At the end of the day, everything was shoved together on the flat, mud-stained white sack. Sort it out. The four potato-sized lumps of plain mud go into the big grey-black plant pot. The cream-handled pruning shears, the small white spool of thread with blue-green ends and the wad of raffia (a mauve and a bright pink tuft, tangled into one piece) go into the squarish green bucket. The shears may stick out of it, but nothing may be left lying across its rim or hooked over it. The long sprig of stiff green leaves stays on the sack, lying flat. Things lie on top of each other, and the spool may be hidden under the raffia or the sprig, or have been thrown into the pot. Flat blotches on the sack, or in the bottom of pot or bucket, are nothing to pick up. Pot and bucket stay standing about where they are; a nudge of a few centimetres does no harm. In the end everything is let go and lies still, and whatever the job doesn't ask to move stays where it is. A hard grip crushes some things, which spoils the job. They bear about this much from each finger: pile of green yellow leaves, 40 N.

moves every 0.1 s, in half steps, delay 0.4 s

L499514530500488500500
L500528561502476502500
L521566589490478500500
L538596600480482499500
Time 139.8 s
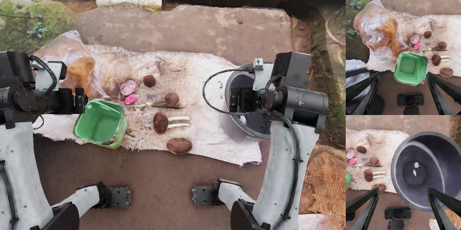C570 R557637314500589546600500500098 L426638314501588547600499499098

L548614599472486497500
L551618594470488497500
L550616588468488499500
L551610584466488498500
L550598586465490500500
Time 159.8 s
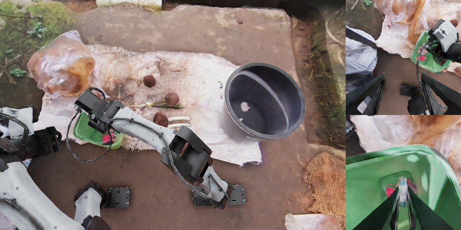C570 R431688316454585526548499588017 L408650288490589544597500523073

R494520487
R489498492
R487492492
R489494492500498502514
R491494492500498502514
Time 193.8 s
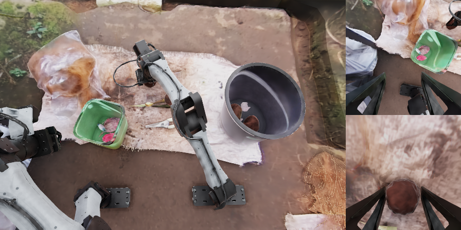C570 R475710372486596525596507527055 L408650288490589544597500523073

R501500496
R501500496
R501500496
R501500496
R501500496
hold
R499466506506502503490
R496434513513504506490
R518392503517510509490
R540350493521514510490
R578326469519520509490
R604312463523524510490
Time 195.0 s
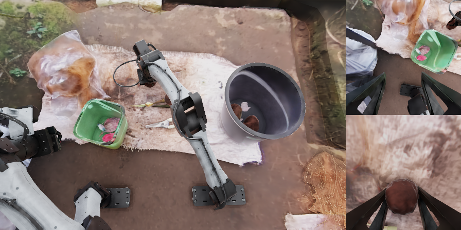C570 R475710372486596525596507526055 L408650288490589544597500523073

R625320458521528508490
R637342460519530505490
R635360458518528501490
R635374446512526498490
R632376439512526498490
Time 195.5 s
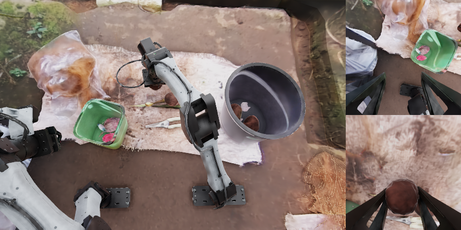C570 R488690359488597523598508517055 L408650288490589544597500523073

R632374437512526498490
R633374433512526498490
R631376431512524498490
R629380431513522496490
R627382432513520496490
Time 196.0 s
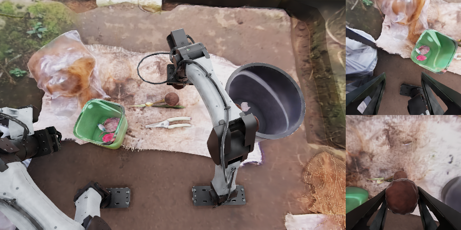C570 R512669348492596527600508501055 L408650288490589544597500523073

R626378440517516495490
R627376444521514493490
R634380452528510489490
R639386459533508483490
R647414460530514481490
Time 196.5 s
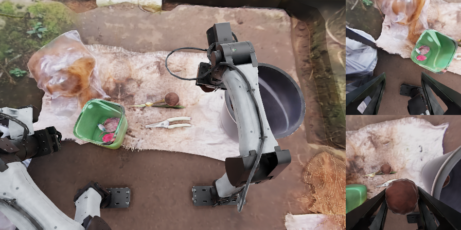C570 R537650336498596529598507483055 L408650288490589544597500523073

R651440461528520478490
R622500464511518486490
R591552469497514491490
R555588487488506498490
R536602504488502500490
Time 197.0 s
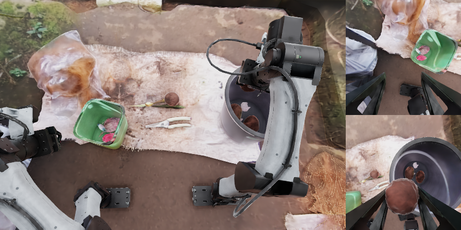C570 R563635328508592538595504470055 L408650288490589544597500523073

R526600515490500500490
R523604520489500502490
R523612520487500504490
R521620520485500506490
R517618509483498505490
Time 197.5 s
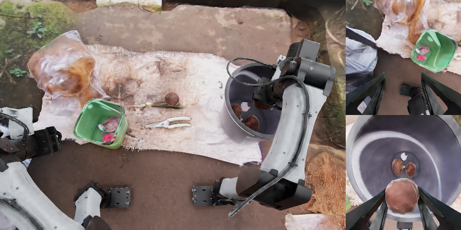C570 R575655319508598520592500461055 L408650288490589544597500523073

R512614500483498505490
R508600491487498506490
R507588485489500504490
R507576485496500501490
R508570489498500500490
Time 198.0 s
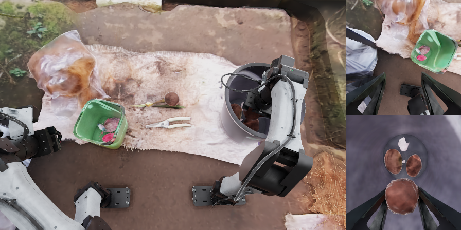C570 R575678319501600502592500461055 L408650288490589544597500523073

R503562482496500501490
R500558476493500503490
R503538480
R506518489
R510504500504500499519
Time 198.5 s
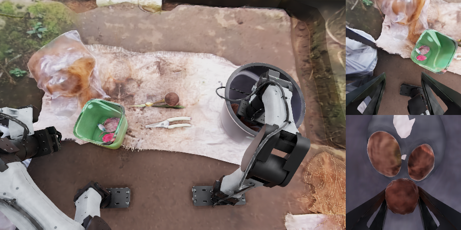C570 R574695314496599490592499461055 L408650288490589544597500523073

R510500500504500499519
R511500498504500499517
R509500497
R507500497
hold
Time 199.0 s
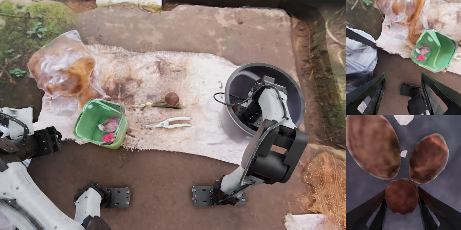C570 R573701312495599486592499461063 L408650288490589544597500523073

hold
R502494502
R502494502
R502494500
hold
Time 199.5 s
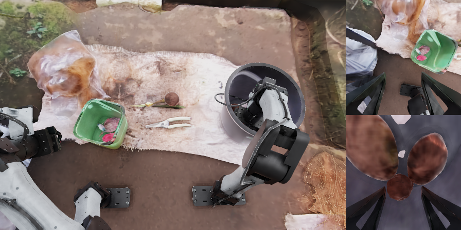C570 R574702311495599486592500461072 L408650288490589544597500523073

hold
hold
hold
R496470489494500501500
R491440480489500504500
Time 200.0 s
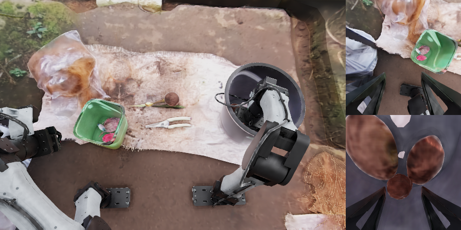C570 R574701312495599488592500461072 L408650288490589544597500523073

R500406502500500500500
R509384528513500494500
R509368528522500490500
R504362515524500490500
R498352500524500490500
R495344493526500488500
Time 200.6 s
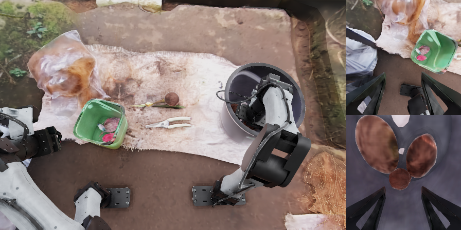C570 R574693312495599488592500461072 L408650288490589544597500523073

R498340498533510487500
R500340502537522488500
R476354522539530495514
R452370543542532501514
R405422557528526513509
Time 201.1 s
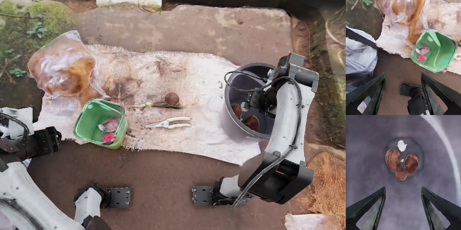C570 R576661317506599513592500461072 L408650288490589544597500523073

R372464563517520521500
R356494571508516524500
R358510585506516525500
R361528588503518521500
R362540586503518519500
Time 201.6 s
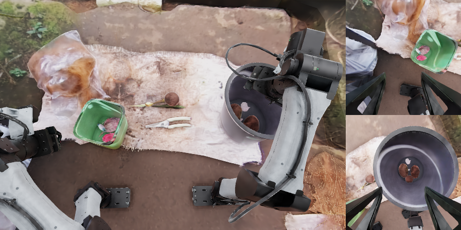C570 R567637322510593535587509452086 L408650288490589544597500523073

R367562579498516514500
R374578574492516511500
R388606564483516505500
R397628558476516500500
R409644545470516497500
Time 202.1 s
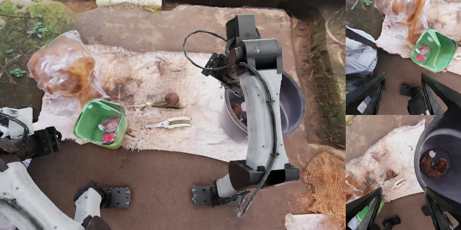C570 R536641333497594533585520452086 L408650288490589544597500523073

R419652537466518494500
R428652532467516492500
R430648531467512492500
R439618534477508494500
R447590536487504496500
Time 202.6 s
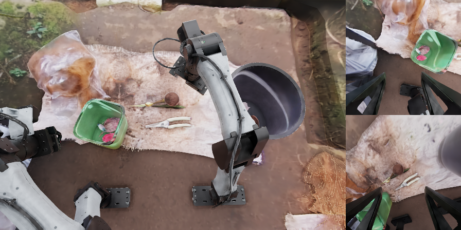C570 R513665341496599515583512445086 L408650288490589544597500523073

R465550525494504499500
R479524515
R486514508
R489512506
R491514505
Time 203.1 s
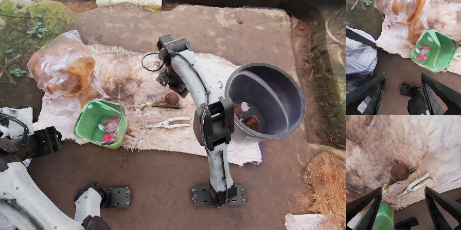C570 R503687346500600498581499441086 L408650288490589544597500523073

R491514505
R491514503
R493514503
R498508502
hold
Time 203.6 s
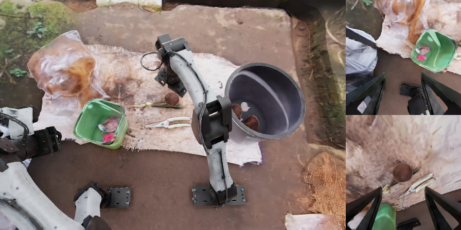C570 R502687347500600499580500440086 L408650288490589544597500523073

hold
hold
hold
hold
hold
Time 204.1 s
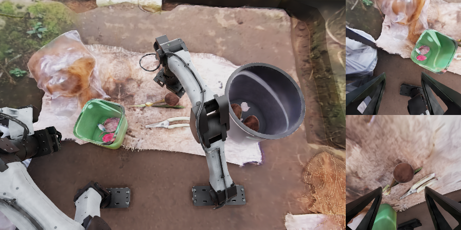C570 R501689347500600497580498440086 L408650288490589544597500523073

hold
R494520525513500504500
R484542548525500508500
R493572527515500505500
R504578503504500501500
R507558497
R504540501504500501500
R504530499502500500500
R507526493498500498500
R510520490
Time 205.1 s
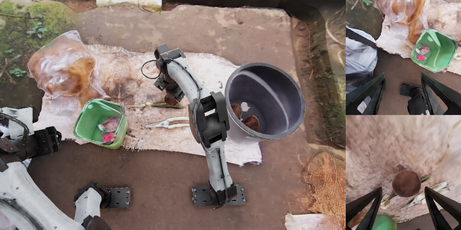C570 R501704348500600499580499440086 L408650288490589544597500523073

R510514490
R510510491
R507510493
R508510491
R508510491
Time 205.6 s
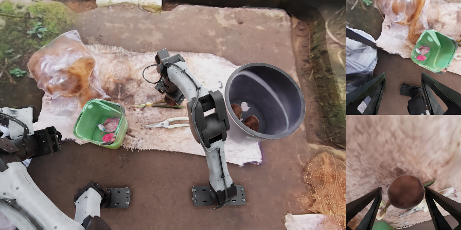C570 R501707348500600499580500440086 L408650288490589544597500523073

R507508493498500498460
R505502497500500500460
R502498500500500500460
R502498498500498500460
R500498498500498500460
R500496498500500500460
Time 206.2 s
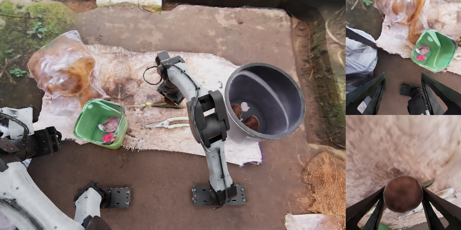C570 R501709347501600498580498440067 L408650288490589544597500523073

R500496498
R502496498
R502496498
R500496498
R500498498
R500496498
R502496498
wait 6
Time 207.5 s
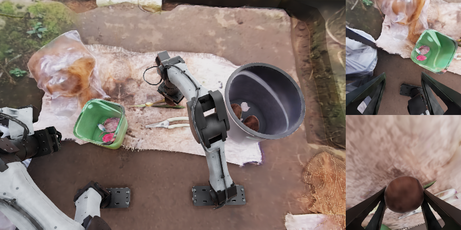C570 R501709347500600499580499440063 L408650288490589544597500523073

R512466480491496494490
R522436463484492489490
R526386476497486491490
R521346508520482499490
R531318511535480506490
R546306504541480509490
R559312488539482509490
R565330478535482506490
R565348475530478503490
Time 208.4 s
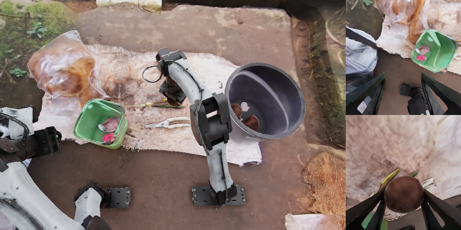C570 R505693343504600498584495446063 L408650288490589544597500523073

R563358476528476503490
R574360482530474501490
R582356485536474500490
R601362491541474497490
R612372495542474491490
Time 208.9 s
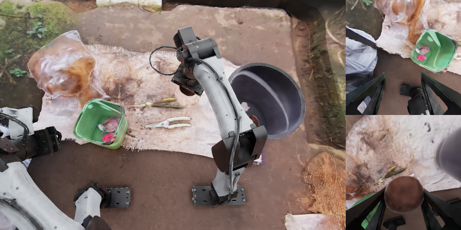C570 R519659336499598518589509456063 L408650288490589544597500523073

R626404487535476486490
R634432478526478480490
R639462483518486479490
R643482494516492478490
R625524503505498485490
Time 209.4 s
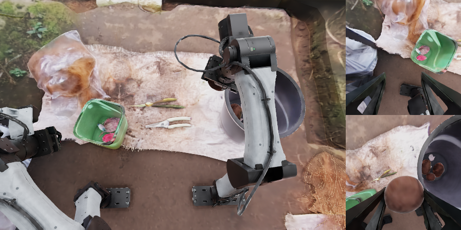C570 R543637331502594535593512465063 L408650288490589544597500523073

R610556509500502490490
R576582519494500499490
R552594527493500503490
R530600540495496505490
R518608548492496509490
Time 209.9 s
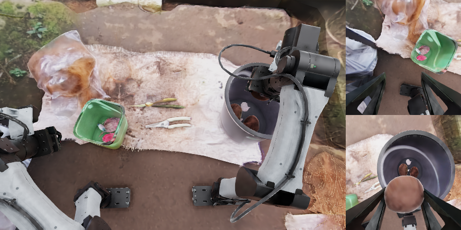C570 R572640320513595530592500461063 L408650288490589544597500523073

R521614568499496508490
R528620588503498505490
R533618595516498501490
R534612597525498496490
R530594584532498493490
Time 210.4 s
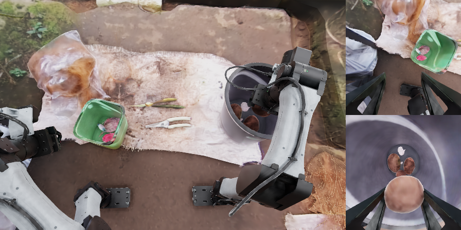C570 R576663317508599511592497461063 L408650288490589544597500523073

R526578573536500492490
R521566558534500494490
R516556547529500495490
R508546534521500497490
R502544525514500500490
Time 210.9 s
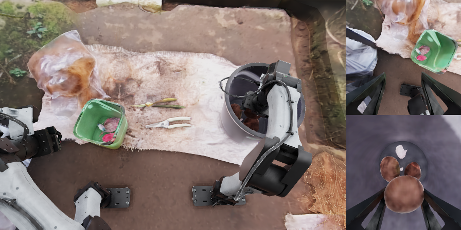C570 R579687323507599510592497462063 L408650288490589544597500523073

R504524527514500500490
R505508533514500500490
R509496540516500501519
R509494542516500501519
R507494540516500501518
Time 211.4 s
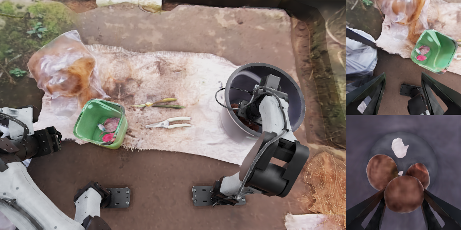C570 R578699320508599510592497461063 L408650288490589544597500523073

R508494538514500500500
R507496532512500500500
R504496523508500501500
R504500515
R501504506
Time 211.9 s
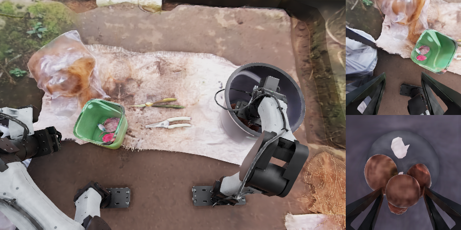C570 R579700321508599512592497461081 L408650288490589544597500523073

R500506500
R498504498
R498502498
hold
hold
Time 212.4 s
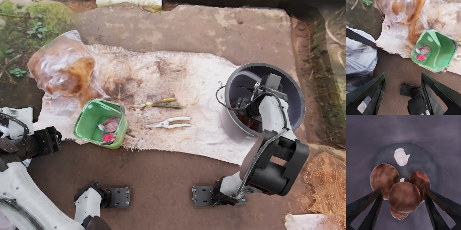C570 R580699325508598517592500461081 L408650288490589544597500523073

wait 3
R486478465487500506500 L514504498494502499505
R473454433474500512500 L531508499486504500505
R472410436476500510500 L558508514482518501500
R478372450487500506500 L575508523482528501500
R486344465498500502500 L586504531481538503500
R487336469500500500500 L589500535483542505500
R488342474502500498500 L599500541482550509500
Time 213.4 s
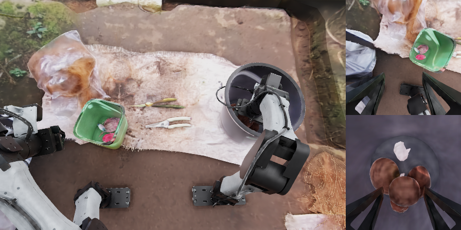C570 R578696321504600509592500461081 L413650289493591541599501516077

R492352478502500498500 L606500544482554511500
R496370489507500497500 L617508550482562513500
R500386498509500497500 L623512553481566515500
R503424507507500497500 L627526554481568519500
R504450511505500497500 L625536554480570521500
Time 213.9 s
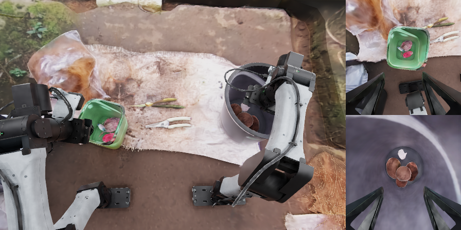C570 R579663323508598517592500461081 L436651298505595531597503476077

R502480502 L620552549482568525500
R498494498 L616562548481568527500
R497504493 L608576545482566532500
R497504495 L602584544484564532500
R499502496 L592594534482560535500
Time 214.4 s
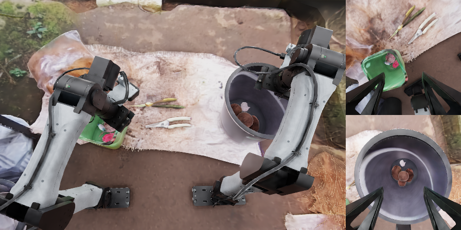C570 R580644327512596527592500461081 L464658309507599513573503432077

L584596530481558537500
L586596529484554534500
L585596525486548532500
L570578518490536525500
L556560516493526519500
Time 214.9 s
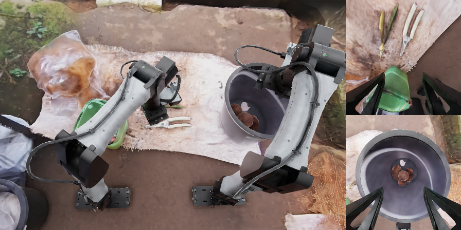C570 R580644326511596526592500461081 L486674317493600500542503409077

L521530506496516513500
L500510498496510511500
L483502491496506511500
L483500493494504511500
L483502493494502509500
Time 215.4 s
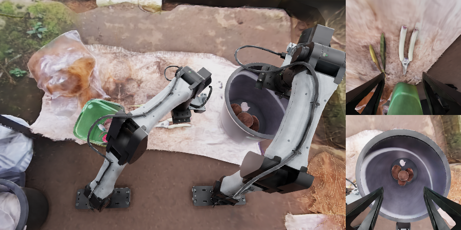C570 R580644326511596526592500461081 L505692323482598499518502402077

L483502493494502509500
L487506492494502509500
L489506494497502508500
L494506497
L498504500
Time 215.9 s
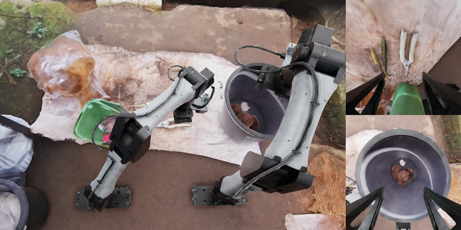C570 R580644326511596525592500461081 L506692323480598499515502401077

hold
hold
hold
hold
hold
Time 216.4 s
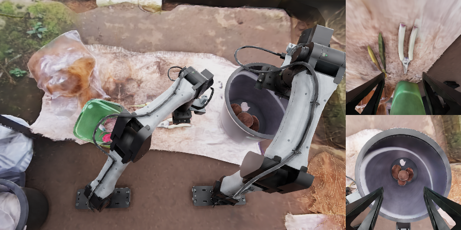C570 R580644326511596525592500461081 L504693322477597498514501401077

L516530511505504493500
L533560522512506488500
L521586510507506493500
L509590497502504498500
L505574495
L506558499500502498500
L506544501500502498500
L503536496500502500500
L501524494
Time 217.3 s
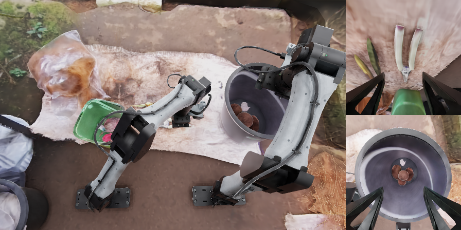C570 R580644326511596525592500461081 L504705321476597497512500401077

L503516496
L506508501
L506506499
L504506499
L504506499
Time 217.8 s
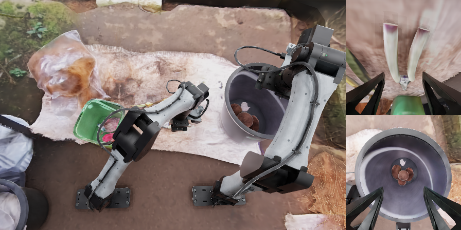C570 R580644326511596525592500461081 L503712320474596496512499401077

L504504499500502498460
L502502498500502498460
L502500500500500498460
L500500502500500498460
L500500502500500498460
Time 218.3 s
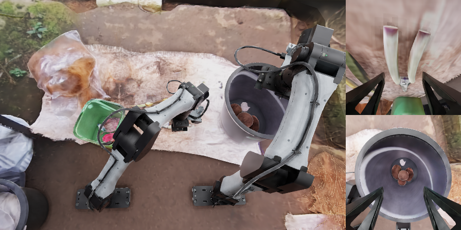C570 R580644326511596525592500461081 L503713320475597496512499401060

L502500502500500498460
hold
hold
hold
hold
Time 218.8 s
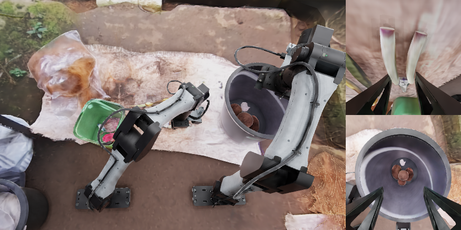C570 R580644326511596525592500461081 L503713320475597496511499401049

L491468480491492503490
L482434460483484507490
L488390474491466492490
L498350489500448478490
L479320505512430466490
L453296514519414461490
L427292512523406461490
L415308500522404465490
L414330492523406471490
L418340490525406474490
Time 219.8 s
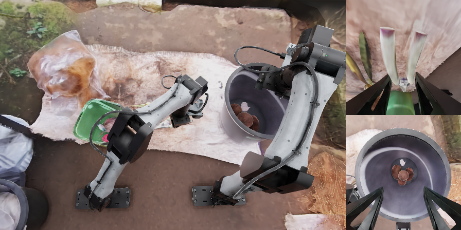C570 R580644326511596525592500461081 L502696320489599492536497407049

L417342496533406473490
L412338503541408474490
L400340505546408477490
L391344510552410482490
L378352516555414485490
